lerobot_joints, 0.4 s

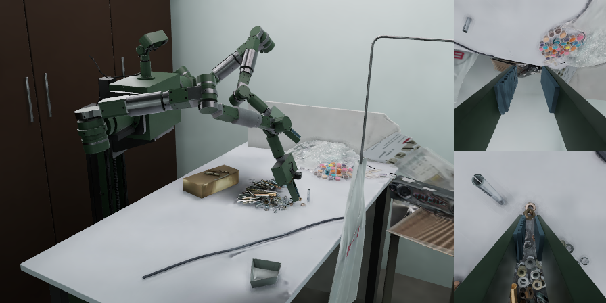R joints 10 108 -34 -52 97 59 71, 607 -2 32, 40 -1 -92, 0 -100 1, 12. L joints -40 77 40 -124 -60 69 52, 555 204 193, 76 13 -64, -17 99 0, 32. Camera 944 -1676 829, -32 88 -34, 94 34 0
{"right_j1.pos": 9.6, "right_j2.pos": 107.6, "right_j3.pos": -33.9, "right_j4.pos": -51.7, "right_j5.pos": 97.3, "right_j6.pos": 59.0, "right_j7.pos": 71.2, "right_grip.pos": 14, "left_j1.pos": -40.3, "left_j2.pos": 77.4, "left_j3.pos": 40.0, "left_j4.pos": -124.1, "left_j5.pos": -60.0, "left_j6.pos": 69.0, "left_j7.pos": 51.8, "left_grip.pos": 37}

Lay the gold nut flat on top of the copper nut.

{"right_j1.pos": 7.7, "right_j2.pos": 107.9, "right_j3.pos": -33.9, "right_j4.pos": -48.5, "right_j5.pos": 97.2, "right_j6.pos": 59.1, "right_j7.pos": 68.9, "right_grip.pos": 9, "left_j1.pos": -40.3, "left_j2.pos": 77.4, "left_j3.pos": 40.0, "left_j4.pos": -124.1, "left_j5.pos": -60.0, "left_j6.pos": 68.9, "left_j7.pos": 51.8, "left_grip.pos": 37}
